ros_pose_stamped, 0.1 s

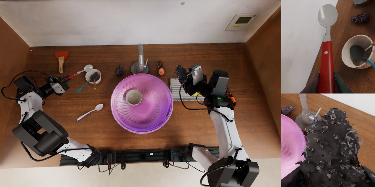R 366 -220 233, 73 41 -55, 52 -85 5, 58. L 401 388 198, 72 -61 -33, -61 -34 -72, 16. Camera 28 25 915, 36 -2 -93, -3 -100 1
right_pose: {position: {x: 0.3665, y: -0.2205, z: 0.2329}, orientation: {x: -0.843, y: -0.250, z: -0.464, w: 0.107}}
right_gripper: {position: 0.0575}
left_pose: {position: {x: 0.4006, y: 0.3883, z: 0.1979}, orientation: {x: -0.580, y: 0.573, z: -0.578, w: 0.047}}
left_gripper: {position: 0.0160}

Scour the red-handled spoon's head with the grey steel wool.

right_pose: {position: {x: 0.3664, y: -0.2347, z: 0.1842}, orientation: {x: -0.875, y: -0.151, z: -0.455, w: 0.074}}
right_gripper: {position: 0.0469}
left_pose: {position: {x: 0.3995, y: 0.4276, z: 0.1717}, orientation: {x: -0.643, y: 0.528, z: -0.555, w: -0.003}}
left_gripper: {position: 0.0000}
